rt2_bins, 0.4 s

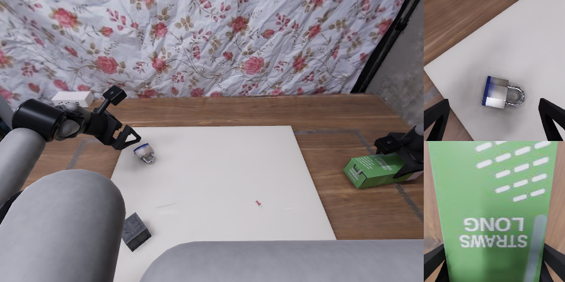R 446 -473 50, -4 18 -98, 99 17 -1, 72. L 515 307 133, 52 -42 -74, -64 -77 -1, 89. Base. Camera 62 61 557, 70 0 -72, -1 -100 0

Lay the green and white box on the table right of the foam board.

0 129 128 123 128 127 128 0 128 128 128 128 128 128 2 128 128 128
